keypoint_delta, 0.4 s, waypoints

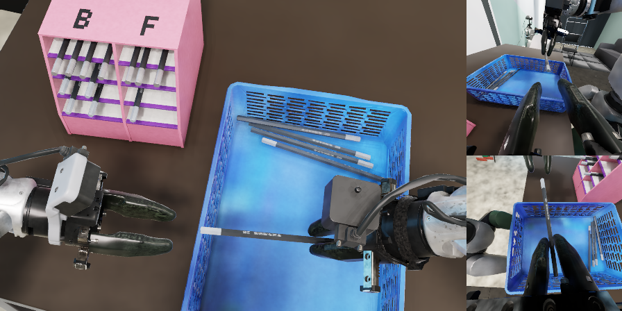R 90 574 196, -65 74 16, 7 -15 99, 6. L -75 573 207, 98 19 -9, -6 -16 -99, 24. Camera 730, 0 89 45, 100 0 0

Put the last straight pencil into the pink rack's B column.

R500500500500499507500501495 L548490497497514497497516506
